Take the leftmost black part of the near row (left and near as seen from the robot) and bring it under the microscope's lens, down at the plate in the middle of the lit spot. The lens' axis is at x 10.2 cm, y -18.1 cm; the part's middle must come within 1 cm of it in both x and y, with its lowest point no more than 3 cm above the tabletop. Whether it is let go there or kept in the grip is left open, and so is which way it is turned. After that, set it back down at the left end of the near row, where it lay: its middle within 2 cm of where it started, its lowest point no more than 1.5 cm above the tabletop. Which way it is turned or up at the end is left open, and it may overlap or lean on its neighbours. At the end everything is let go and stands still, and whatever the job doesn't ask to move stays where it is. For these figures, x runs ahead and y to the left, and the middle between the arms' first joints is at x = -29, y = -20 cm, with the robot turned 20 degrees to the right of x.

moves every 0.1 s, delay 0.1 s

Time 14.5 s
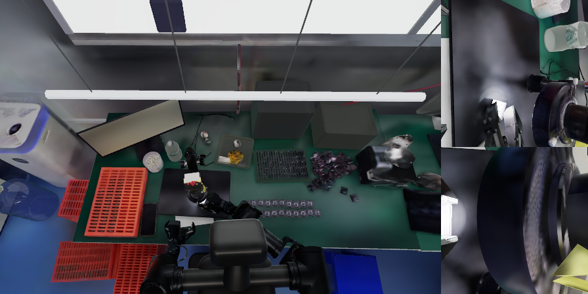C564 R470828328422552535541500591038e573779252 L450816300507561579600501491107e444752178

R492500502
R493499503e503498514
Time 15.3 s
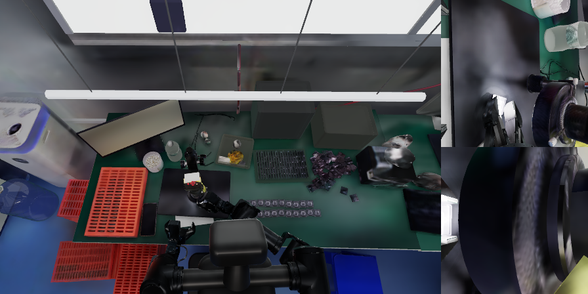C564 R468828328422552535541499591038e574779256 L450816300507561579600501491107e444752178

R499498501
hold
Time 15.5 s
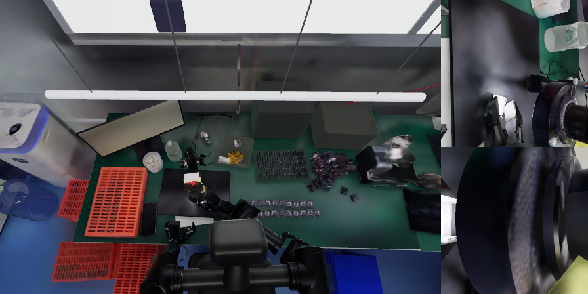C564 R468828328422552535541500591038e574779255 L450816300507561579600501491107e444752178

hold
R509495496
R519491492
R530493488499494499490
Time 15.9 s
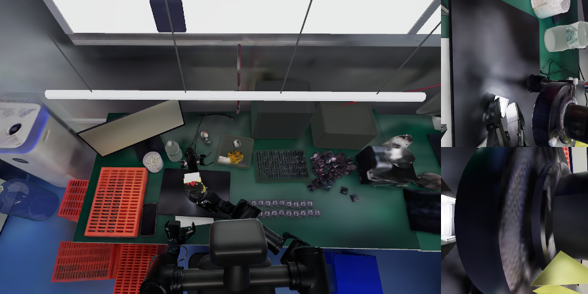C564 R470826328422551536541499591038e576778255 L450816300507561579600501491107e444752178

R535494485499488499490
R526496494501492499490e530492507
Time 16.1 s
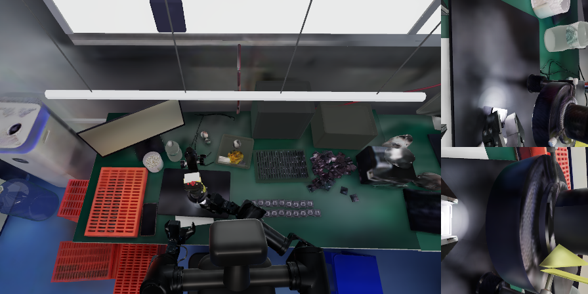C564 R475824324419551530535501594038e582778254 L450816300507561579600501491107e444752178

R525497495501491499490e529490509
R529495489500485500490
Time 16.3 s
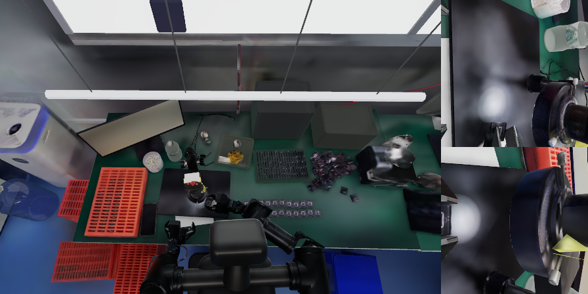C564 R480823323418551525529500596038e589776255 L450816300507561579600501491107e444752178

R526498495501490499490
R527499496501490499490
